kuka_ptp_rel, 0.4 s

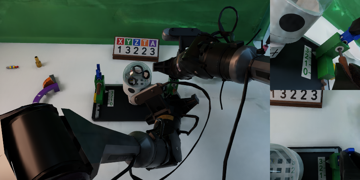R joints 31 114 -84 -36 32 56, 478 -91 107, 64 2 -77, 3 -100 0, 7. L joints -57 131 -76 -60 -46 -8, 419 -85 66, 91 -26 -31, 1 -76 64, 10. Camera 17 30 537, 67 -1 -75, 1 -100 3

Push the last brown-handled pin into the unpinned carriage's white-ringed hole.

R: GRIP(0.0)
L: PTP_REL {A1 0.29, A2 0.26, A3 -0.39, A4 0.20, A5 0.22, A6 0.02}
L: GRIP(0.0)
